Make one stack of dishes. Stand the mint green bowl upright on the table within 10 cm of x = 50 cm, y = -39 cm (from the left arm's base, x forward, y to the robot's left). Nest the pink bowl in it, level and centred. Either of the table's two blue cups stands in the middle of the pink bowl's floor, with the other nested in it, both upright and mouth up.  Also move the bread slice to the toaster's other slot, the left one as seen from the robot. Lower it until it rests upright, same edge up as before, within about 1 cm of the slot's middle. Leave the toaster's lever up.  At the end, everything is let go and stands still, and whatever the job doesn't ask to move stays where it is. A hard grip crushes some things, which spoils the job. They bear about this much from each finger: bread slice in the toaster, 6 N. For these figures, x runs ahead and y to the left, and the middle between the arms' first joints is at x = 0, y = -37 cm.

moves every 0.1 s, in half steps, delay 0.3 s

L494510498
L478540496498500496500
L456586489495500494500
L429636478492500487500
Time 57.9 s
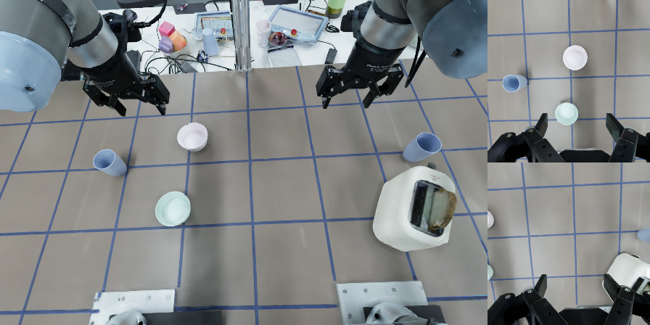C565 R553609332498600499600502499087 L439606330499600506600501500087

L407686458490500483500
L393726433489500477500
L414684441493500482500
L416698418493498480500
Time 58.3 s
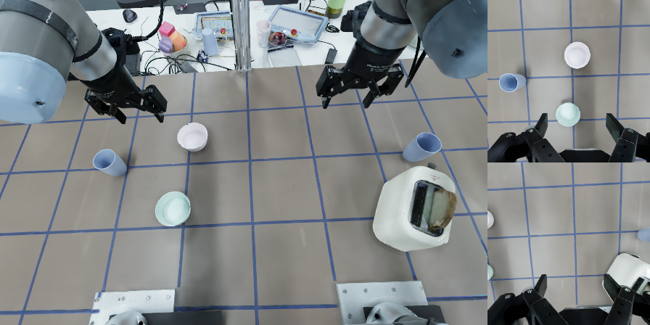C565 R553609332498600499600502499087 L434615329501600504600499500087

L423706398495498476500
L430720376496496475500
L450674396498498479500
L463666388500498480500
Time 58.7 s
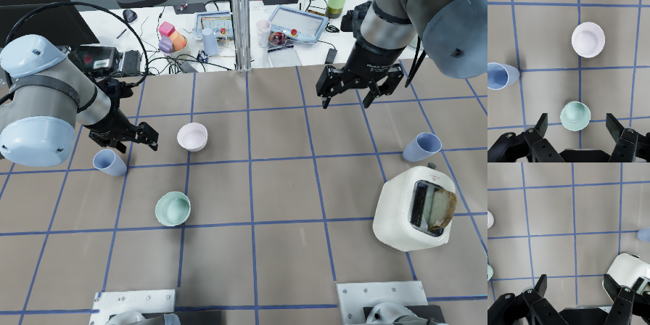C565 R553609332498600499600502499087 L422640322509600500600491501087

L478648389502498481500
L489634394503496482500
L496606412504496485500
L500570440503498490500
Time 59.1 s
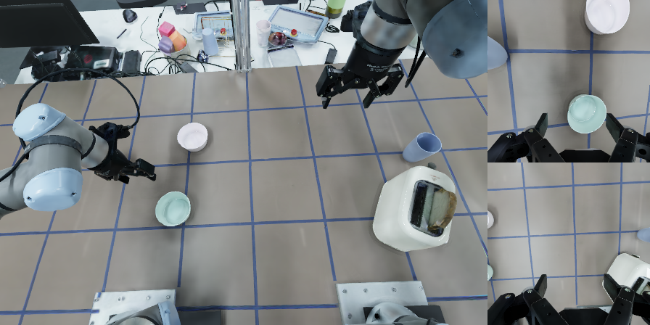C565 R553609332498600499600502499087 L415663309519598499598481502087

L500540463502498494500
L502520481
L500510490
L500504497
